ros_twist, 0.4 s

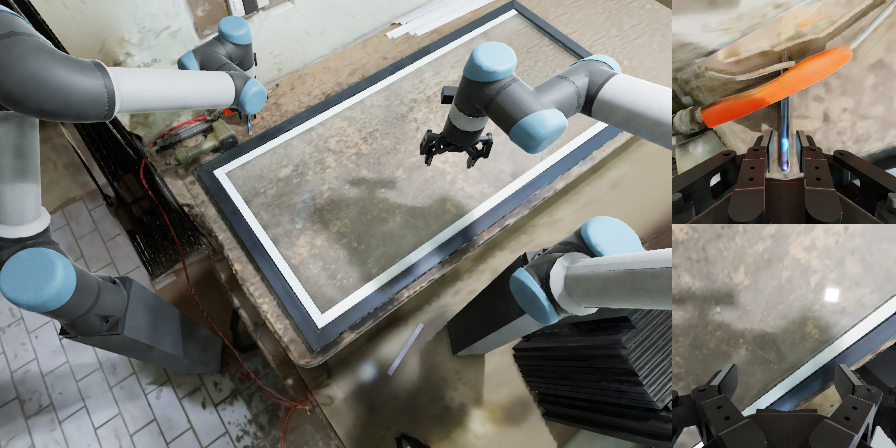R 229 -291 204, 0 0 -100, -14 -99 0, 85. L 557 218 42, -1 11 -99, 12 -99 -11, 22. Camera -285 -7 958, 44 -2 -90, -6 -100 -1

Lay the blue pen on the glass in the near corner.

right_twist: {linear: {x: 0.000, y: 0.000, z: 0.000}, angular: {x: 0.00, y: 0.00, z: 0.00}}
right_gripper: {position: 0.085}
left_twist: {linear: {x: 0.001, y: 0.001, z: -0.002}, angular: {x: 0.00, y: 0.00, z: 0.00}}
left_gripper: {position: 0.022}
